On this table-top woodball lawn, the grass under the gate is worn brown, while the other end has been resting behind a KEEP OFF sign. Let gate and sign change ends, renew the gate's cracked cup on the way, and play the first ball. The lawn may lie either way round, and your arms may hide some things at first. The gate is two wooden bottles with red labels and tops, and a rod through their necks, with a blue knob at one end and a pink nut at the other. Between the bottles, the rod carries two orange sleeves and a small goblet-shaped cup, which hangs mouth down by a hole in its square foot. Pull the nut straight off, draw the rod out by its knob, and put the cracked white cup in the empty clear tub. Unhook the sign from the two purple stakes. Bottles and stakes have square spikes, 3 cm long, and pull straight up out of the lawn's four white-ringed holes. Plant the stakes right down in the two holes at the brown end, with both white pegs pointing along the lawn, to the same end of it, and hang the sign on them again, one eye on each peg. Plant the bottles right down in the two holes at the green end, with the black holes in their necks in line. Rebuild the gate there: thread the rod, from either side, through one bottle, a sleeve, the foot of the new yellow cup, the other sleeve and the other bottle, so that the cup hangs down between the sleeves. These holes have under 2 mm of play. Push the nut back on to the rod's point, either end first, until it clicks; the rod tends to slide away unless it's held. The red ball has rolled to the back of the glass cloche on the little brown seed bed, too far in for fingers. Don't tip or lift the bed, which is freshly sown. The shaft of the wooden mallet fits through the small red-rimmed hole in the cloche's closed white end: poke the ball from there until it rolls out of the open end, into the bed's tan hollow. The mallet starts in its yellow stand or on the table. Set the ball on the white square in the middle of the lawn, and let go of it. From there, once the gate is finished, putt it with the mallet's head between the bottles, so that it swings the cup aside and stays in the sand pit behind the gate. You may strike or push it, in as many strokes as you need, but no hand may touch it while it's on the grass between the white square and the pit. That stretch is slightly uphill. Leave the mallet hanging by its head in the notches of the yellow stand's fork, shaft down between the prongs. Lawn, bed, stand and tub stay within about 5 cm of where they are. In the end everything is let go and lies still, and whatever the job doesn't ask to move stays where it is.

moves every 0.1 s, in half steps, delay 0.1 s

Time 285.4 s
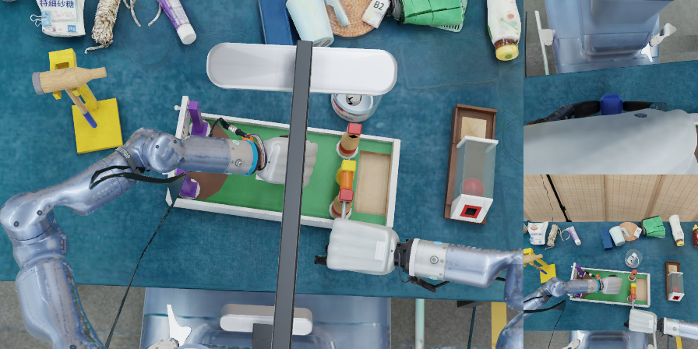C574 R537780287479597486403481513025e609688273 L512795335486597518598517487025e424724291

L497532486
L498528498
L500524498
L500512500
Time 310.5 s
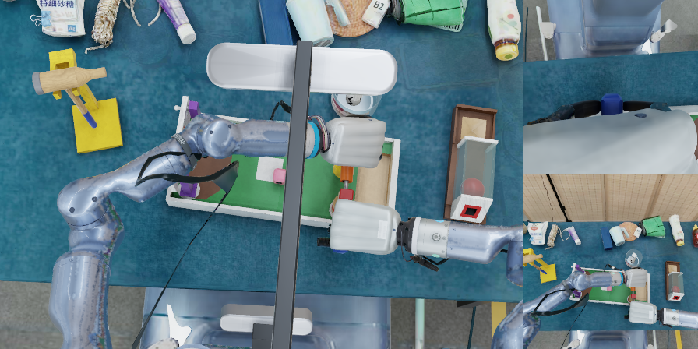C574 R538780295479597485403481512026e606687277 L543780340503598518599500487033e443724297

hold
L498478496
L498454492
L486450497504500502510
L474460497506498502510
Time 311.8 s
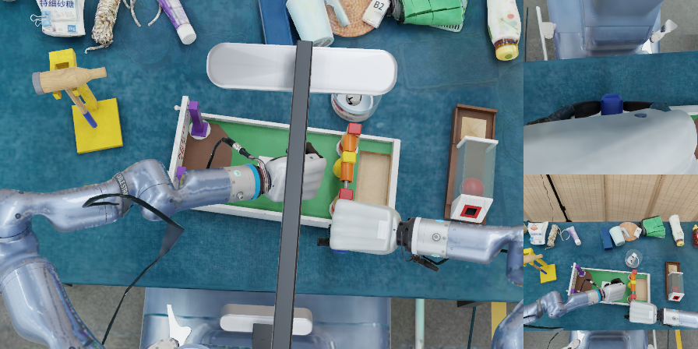C574 R538780295479597485403481512026e606687277 L516787333493588547598514488040e417718290

L490516498510502504500e493522482
L494508498
hold
hold
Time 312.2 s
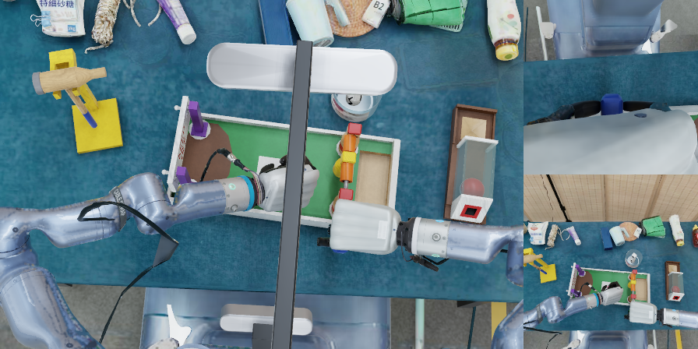C574 R538780295479597485403481512026e606687277 L514790332492585552598516488040e415723286

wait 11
R498498510500504500490 L495524488500504500500
R499498518500506500490 L493546478498506500500
R501498524 L489552488
R503500524 L496538506500504500500
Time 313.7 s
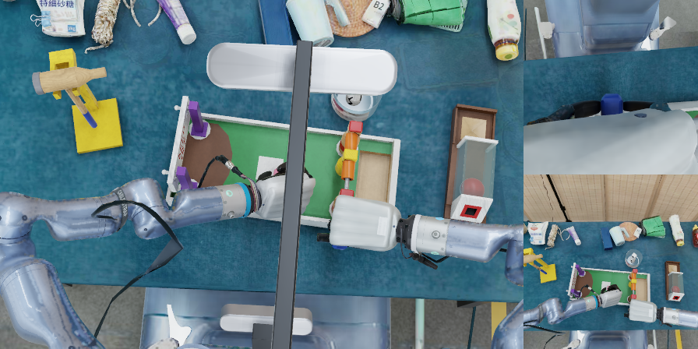C574 R539780297479597485403481514026e606687277 L512796330493586551598517486040e418718291

R504500532 L501524512
R502498534 L502514510
R504500532 L502508506
R501500526 L502506500
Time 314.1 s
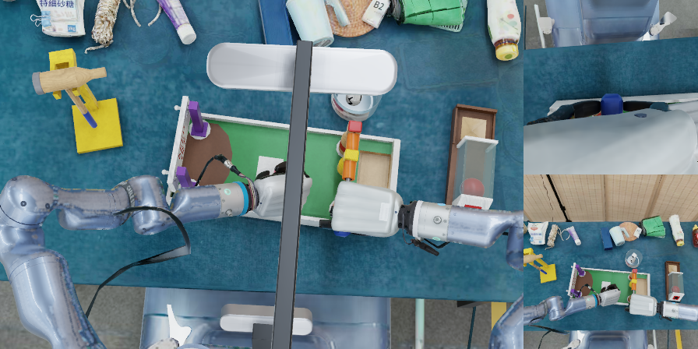C574 R539780303479596485403481515026e605688278 L512801332493586551597517485040e423715295

R501500522
R499498518
R501498516
R501500516
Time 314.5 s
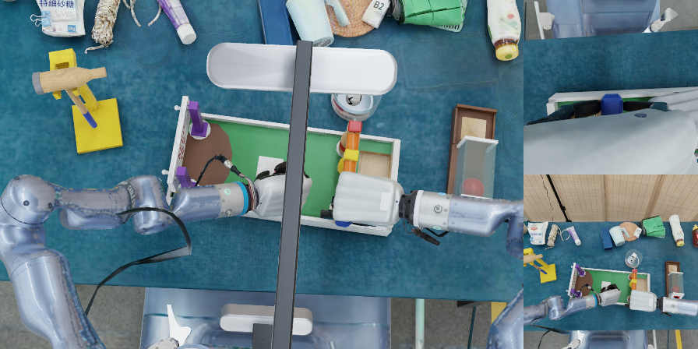C574 R540780307479597485403481515026e604689280 L512802332493586551597517485040e424715295

R499500516
R499498512
R498498506
hold
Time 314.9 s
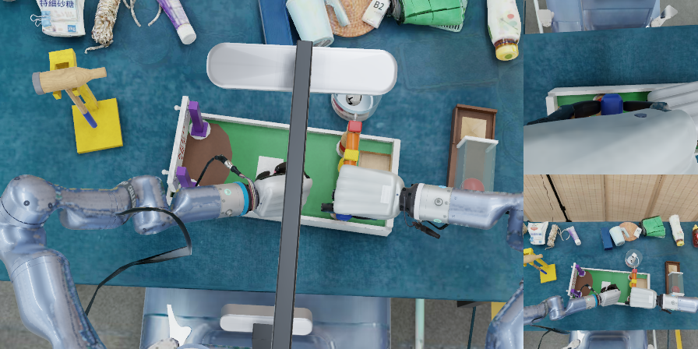C574 R540780309479597485403481515026e603689280 L512802332494586551597517485040e424715295

hold
hold
L500500500500500500460
L500500500500500500460
L500500500500500500480
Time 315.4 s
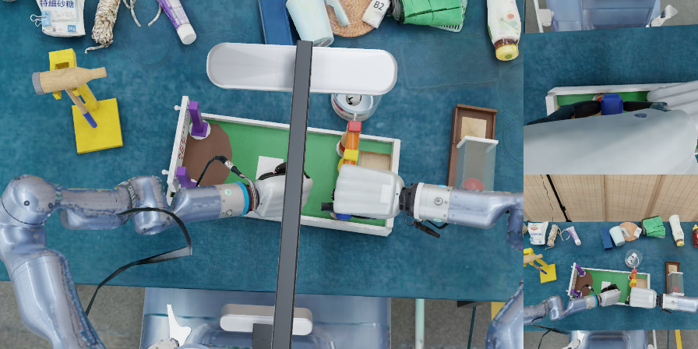C574 R540780309479597485403481514026e603689280 L512802332494586551597517484025e424715295

L500500502500500500480
L500500502500500500480
L500476500
L498452500
L505442514502498496490
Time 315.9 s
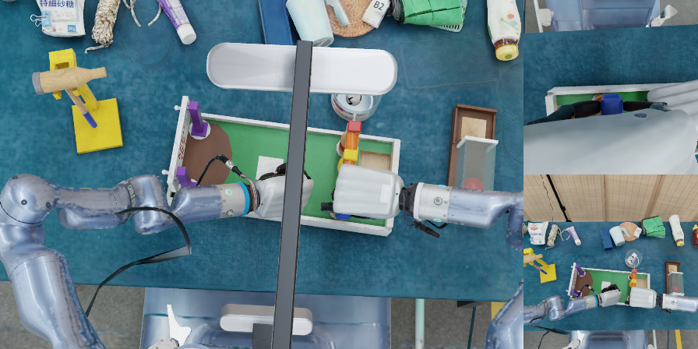C574 R540780309479597485403481514026e603689280 L513799331494586551597517484026e424714295

L511448523502496494490
L534446548501496484490
L554442571501494474490
L566428587505498474490
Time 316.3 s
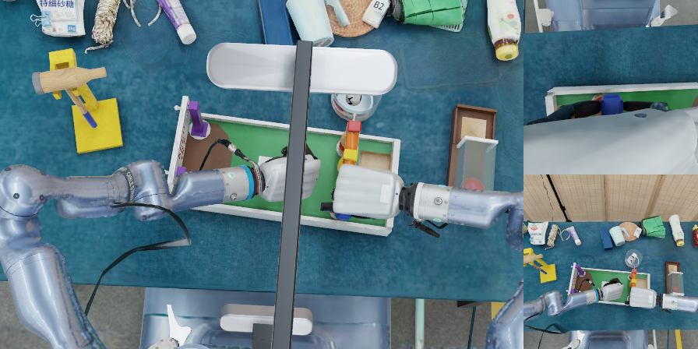C574 R540780309479597485403481514026e603689280 L517788338499586551599508487026e425708297

L572424581501500476490
L580426576501502478490
L583438568499504478490
L584466546499506482490
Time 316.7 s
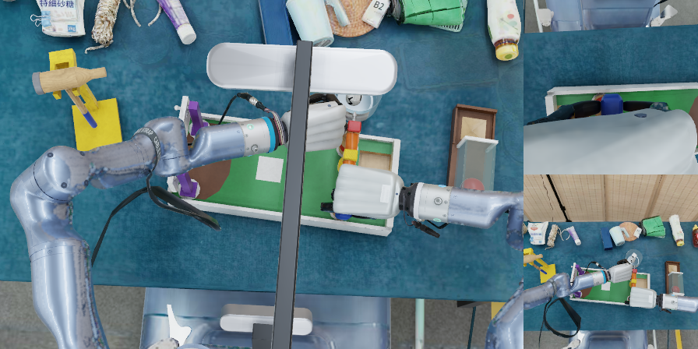C574 R540780309479597485403481514026e603689280 L531774355513586549599491490026e439705302

L581490528497508488490
L562524507496506492490
L544538502500506496490
L522550493
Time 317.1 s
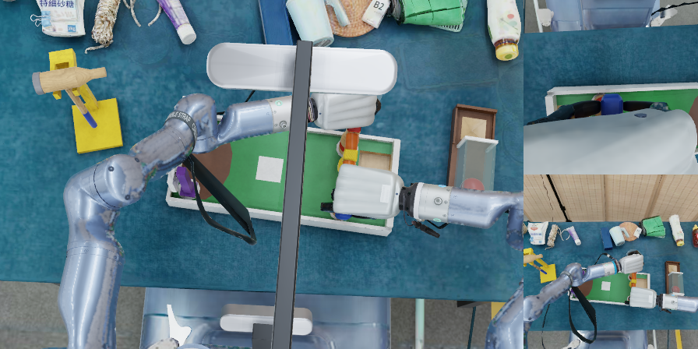C574 R540780309479597485403481514026e603689280 L545774362522585547597482487026e455711301

L508542496
L502524496
L502508496
hold
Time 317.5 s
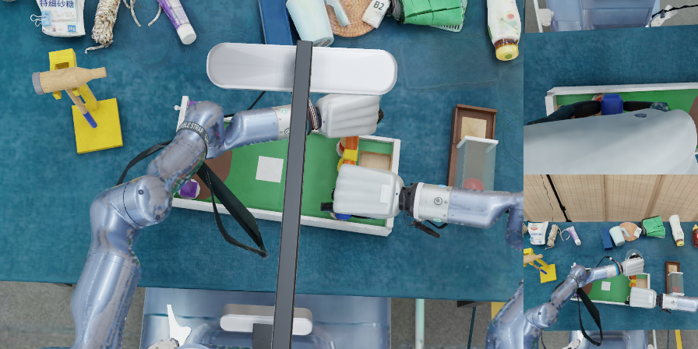C574 R540780309479597485403481514026e603689280 L547781361523586546597482486026e461720298

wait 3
L498498496
L496498492
L493498488
L491498484
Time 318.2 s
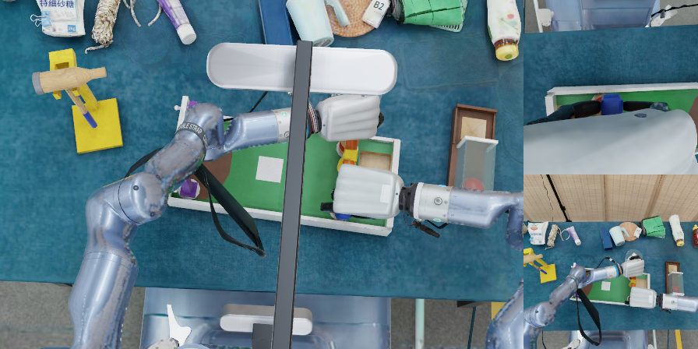C574 R540780309479597485403481514026e603689280 L547781359523585547597482485026e459718299

L493500482
L495500482
L497500484
L499502484
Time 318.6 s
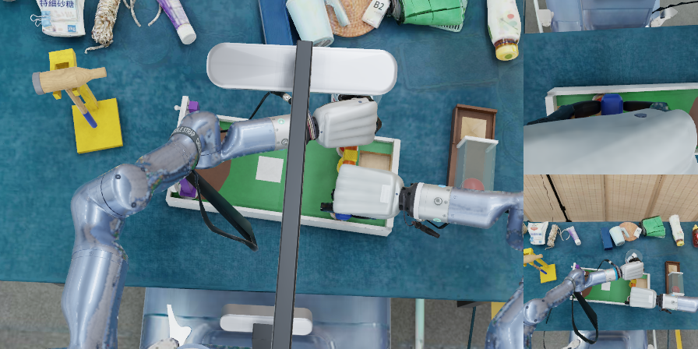C574 R540780309479597485403481514026e603689280 L546780356523585547597482485026e454716300

L497502486
L497502484
L497502488
L500502494
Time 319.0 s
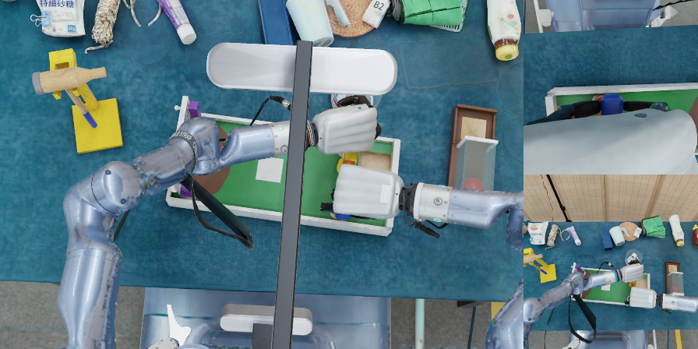C574 R540780309479597485403481514026e603689280 L545780353523585547597482485026e452715301

hold
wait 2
R500500500500500500528 L500502500498498500528
R500500500500500500528 L500502500498498500528
R500500500500500500519 L500502500500500500522
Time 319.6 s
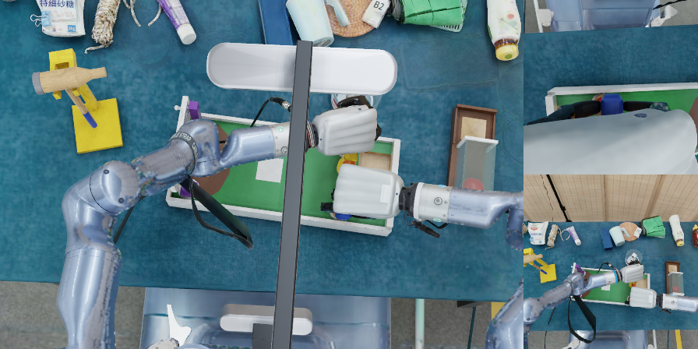C574 R540780309479597485403481514032e603689280 L546780353523586546597482486032e452715301

R502504498500500500505 L498500500500500500506
hold
hold
hold
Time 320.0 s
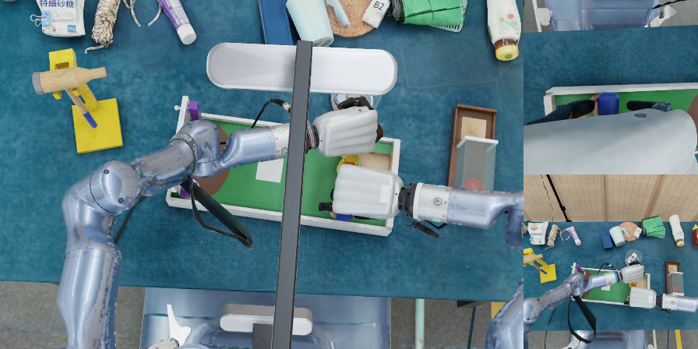C574 R540780309478596486403480514040e603689280 L546780352523586546597481486041e451714301

R508480504 L494478500
R512460505 L490456496
R510452510 L478448499502498498496
R510456506 L466456502502496500500
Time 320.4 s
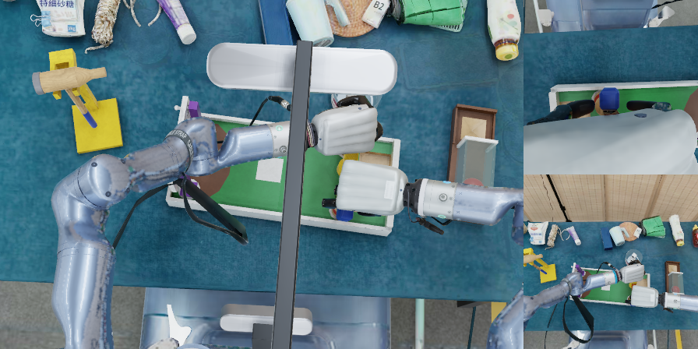C574 R541775310478596485403480514040e603686280 L544775352523586546597482485041e447711302

R506474502 L430470505504490500500
R504492500 L400476511506484498500
L377488514504478498500
L371486514506478498500
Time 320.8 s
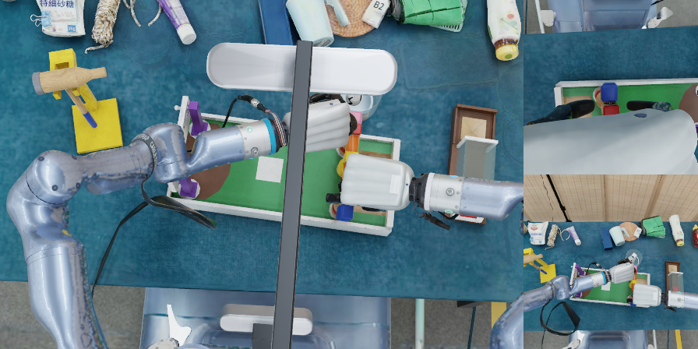C574 R542771311478597486403480514040e603682279 L529769352520583552598482492041e432706300

L369490514506478498500
L369492514508476500500
L368496512508474502500
L368502512504472502500
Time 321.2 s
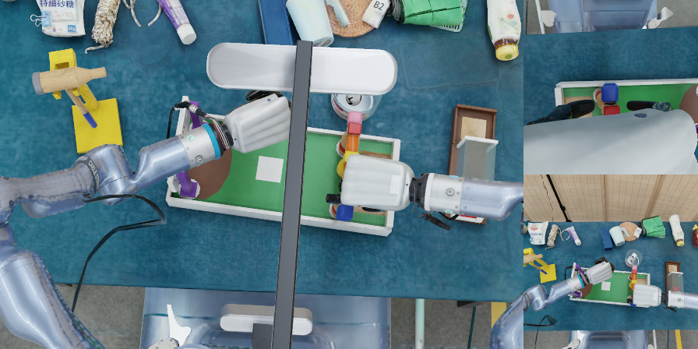C574 R542771311478597486403480514040e603682279 L503767355511580559598482506041e413706291

L368508512504470502500e444492451
L370508512504470504500e452492452
L370516508502468506500
L370520508504468508500
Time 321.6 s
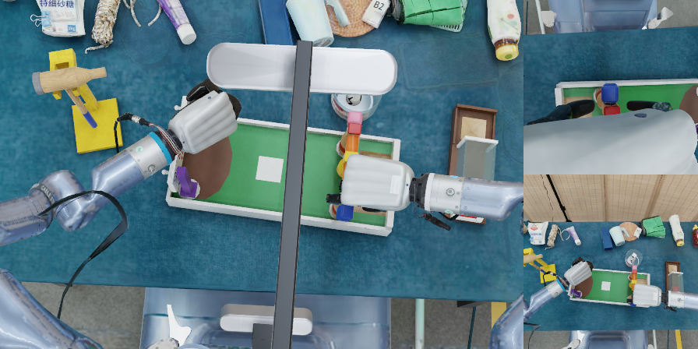C574 R542771311478596485403480514040e603682279 L477769357496577563596485525041e402705281

L374526504502468508500
L374530504502466510500
L376534500501466512500
L378538498499468512500
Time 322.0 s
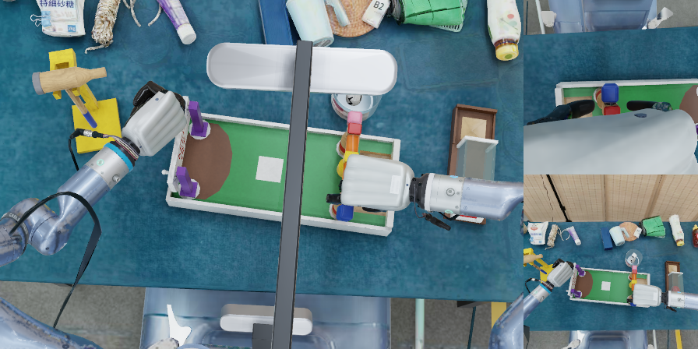C574 R542771311478596485403480514040e603682279 L451774358475574562588491546041e395707271

L394536497499472512500
L408532496500476510500
L436524495500482506500
L454516498500486506500
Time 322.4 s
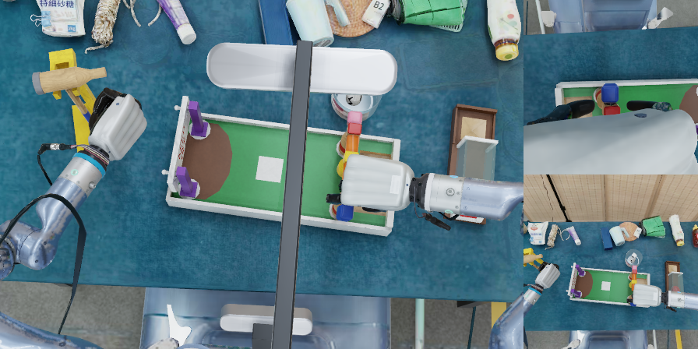C574 R542771311478597485403480514040e603682279 L430781358458571556579499561041e392710264

L482506499500494502500
L494502500
hold
hold
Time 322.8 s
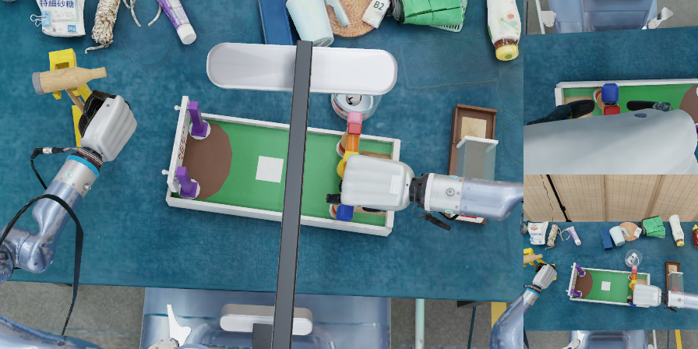C574 R542771311478597485403480514040e603682279 L426782358455571554577500564041e392712263

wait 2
L488516493
L475534483
L474540491
L480532505
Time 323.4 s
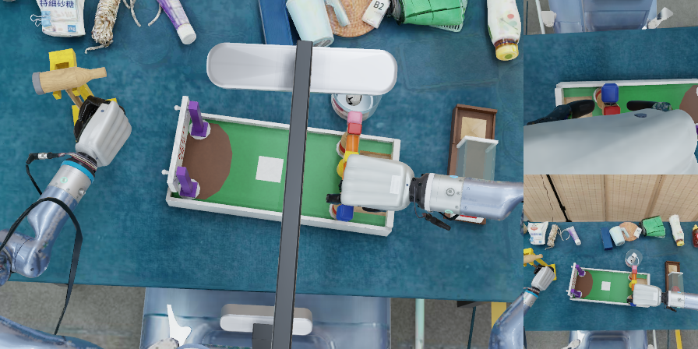C574 R542771311478597485403480514040e603682279 L423786356455571554576500565041e393714263

L489520515
L493518512
L498508508502500500460
L502502502502500500460
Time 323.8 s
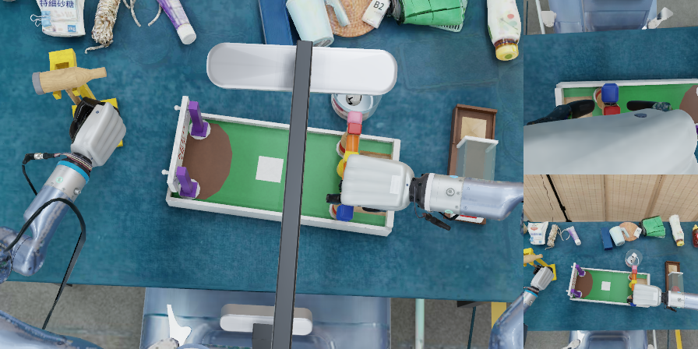C574 R542771311478597485403480514040e603682279 L420791358454571554576500565027e394717264

L502500500500500498489
L500500500500500500493
L500500500500500500493
L500500500500500500493
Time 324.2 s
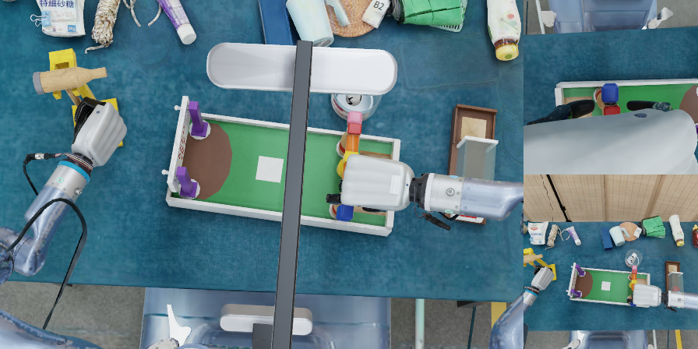C574 R542771311478597485403480514040e602681279 L420791358455571554576499565012e394717264

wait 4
R475480511498492502505 L500480500
R451460520494484504505 L500462498
R424436534496476506500 L501466482
R414426538496472506500 L504484460
R422434534498476506500 L511494443
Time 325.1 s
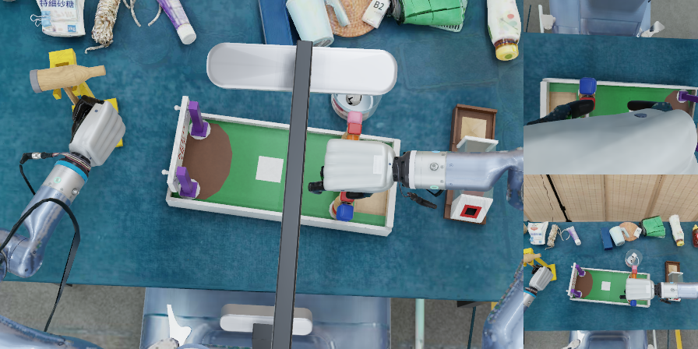C574 R532762315478595477403478505042e596679283 L421786355455571555577499564012e392713262

R439452525500484504500 L511492441502500500493
R464490510500492500500 L526480459508508504493
R478512499 L541468476516514507493
R492516496 L572444491527526511493
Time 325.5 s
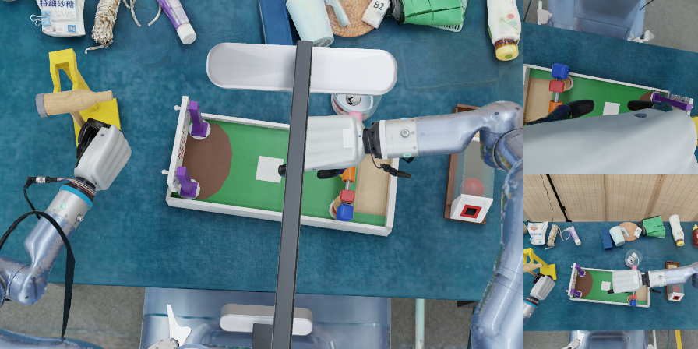C574 R521755319478594475403476495042e588678288 L426783346455567559579499561012e390713256

R496506498 L592432492533532514493
L612428493539538518493
L620436490541538520493
L628450490541538524493
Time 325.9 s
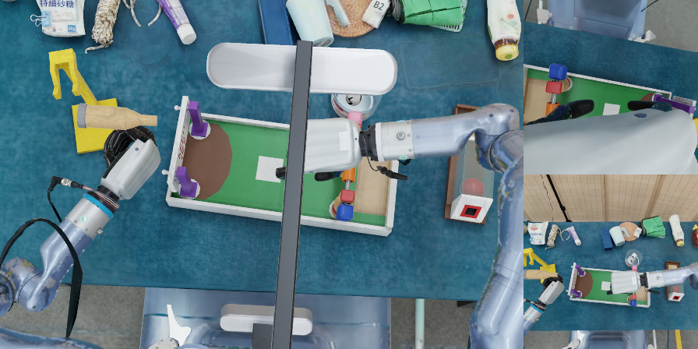C574 R521757318479594475403477495042e588679288 L444770344465545582591497541012e391715257

L630460490541536524493
L634478490539536526493
L636490487537536528493
L636508487534534530493
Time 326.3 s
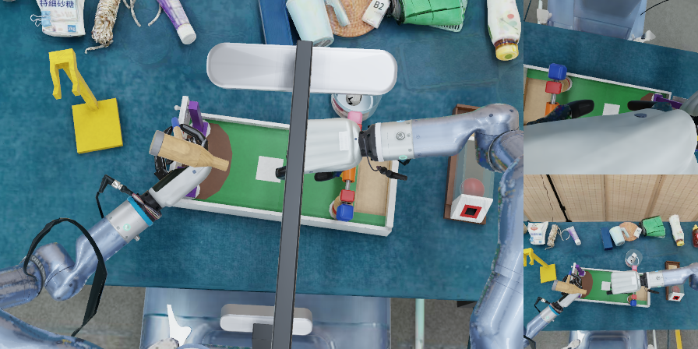C574 R521757318478594475403476495042e588679288 L470763342482513597598507517012e397722265

L634520488532532531493
L630536490530528531493
L628542490528528531493
L608546491519524529493
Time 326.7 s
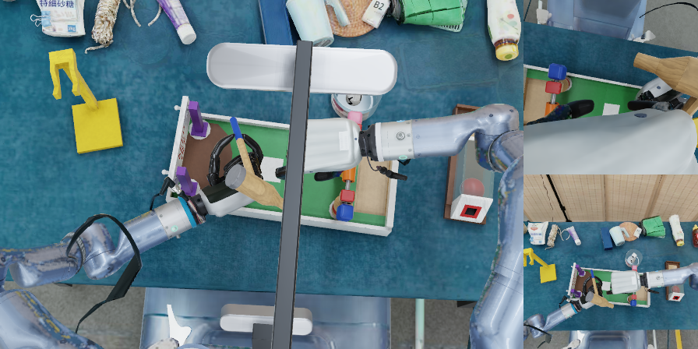C574 R521757318478594475403476495042e588679288 L496769340503489599596528500012e408729275

L590544492515518525493
L562534495511512517493
L546522496506510510493
L522508499504504504493
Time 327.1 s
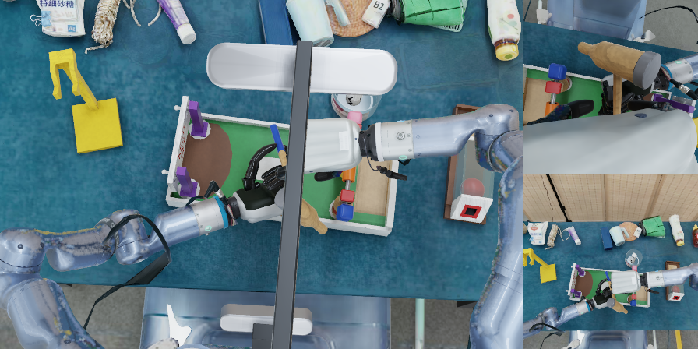C574 R521757318478594475403476495042e588679288 L512777339517481597590543493012e417733281

L510502498
hold
hold
hold
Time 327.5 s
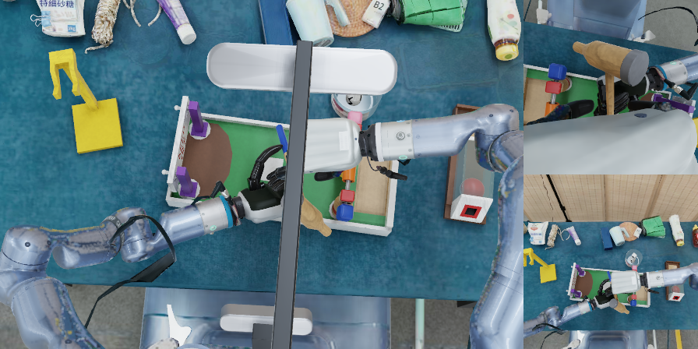C574 R521757318478594475403476495042e588679288 L514778339518480596589544492012e419733282

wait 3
R496514494500498500500
R494530490500496498500
R491536488498496498500
R494536490
R496530490498498498500
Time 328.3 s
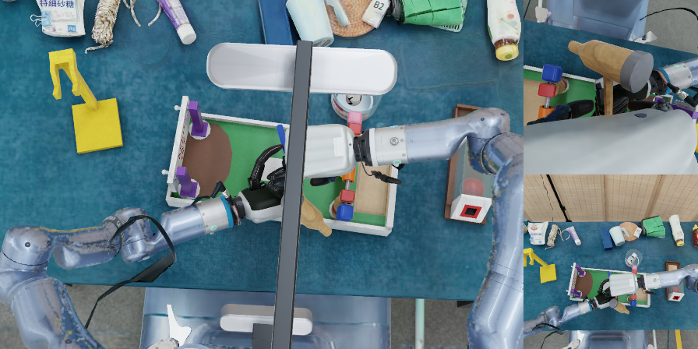C574 R519761317479594474403476493042e587682290 L514777339518480596589544492012e419733282

R498524492
R500512496500498498460
R502506498500500498460
R502502500500500500480
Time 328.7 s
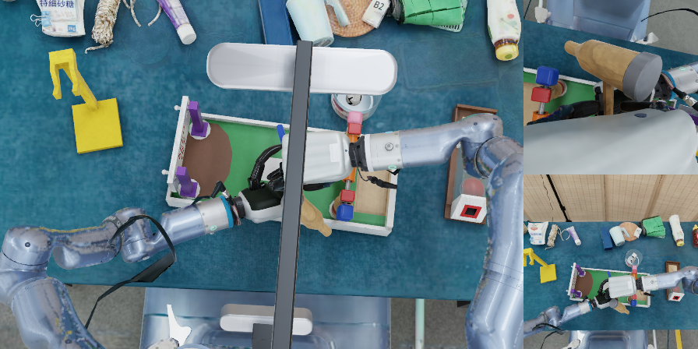C574 R518765316480594473403477493018e587685290 L514777339518480596589544492012e419733282

R502502500500500500495
R502502500500500500495
R500502500500500500495
R500500500
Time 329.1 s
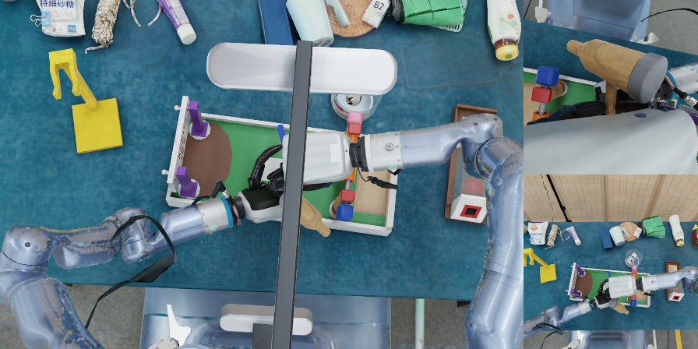C574 R519765316480594473403477493012e587685290 L514778339518480596589544492012e419734282

R500500500
R502500500
R502500500
R500500500 L500500500500500500536
L500500500500500500536
L500500500500500500523
L500502500500500502506
hold
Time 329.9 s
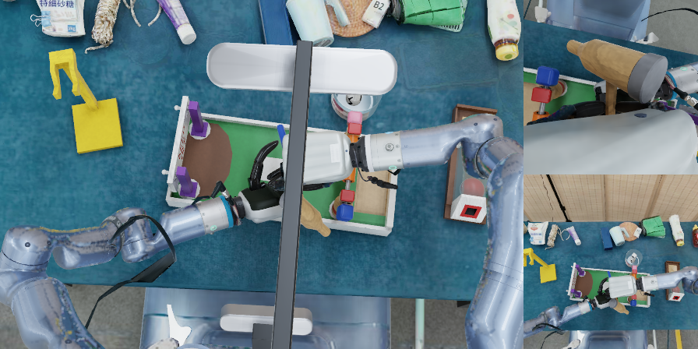C574 R519765316480594473403477493012e587685290 L514777339518480596589544492035e419733282

hold
hold
L491512484
L484522467
